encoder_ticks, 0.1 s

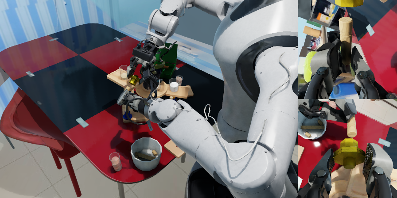R joints 19 -46 -10 -120 -8 8 45, 416 5 312, 41 57 -71, 90 -36 23, 45. L joints 25 -28 -4 -123 81 13 -19, 452 76 270, 74 -62 -26, -52 -29 -80, 13. Camera 308 780 851, 5 -77 -63, -100 -7 0
2262,1527,1934,686,1953,2143,2554,45,2334,1730,2008,645,2969,2195,1828,13

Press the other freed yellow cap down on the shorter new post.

2264,1538,1939,678,1953,2142,2557,0,2334,1729,2008,645,2970,2195,1835,0
